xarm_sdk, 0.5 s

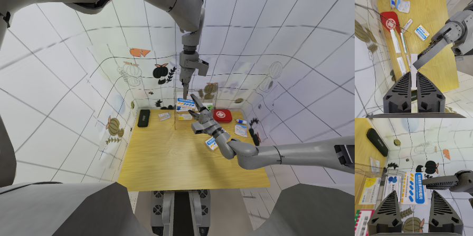R 506 -58 294, 89 46 -5, 7 -2 100, 118. L 528 -21 335, -7 2 -100, -97 22 7, 17. Base. Head 0 53. Camera 53 25 745, 60 1 -80, 1 -100 0
right.set_servo_cartesian([506.3, -57.7, 294.2, 92.9, -2.8, 117.0])
right.set_gripper_position(839)
left.set_servo_cartesian([528.0, -21.4, 335.4, 176.1, 0.3, -102.8])
left.set_gripper_position(123)
base.move(0.0, 0.0, 0.0)
head.move(0.0, 53.3)

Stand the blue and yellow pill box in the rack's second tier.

right.set_servo_cartesian([486.7, -66.1, 312.1, 93.1, -3.4, 117.2])
right.set_gripper_position(850)
left.set_servo_cartesian([553.6, -22.1, 349.3, 182.2, 0.7, -97.8])
left.set_gripper_position(97)
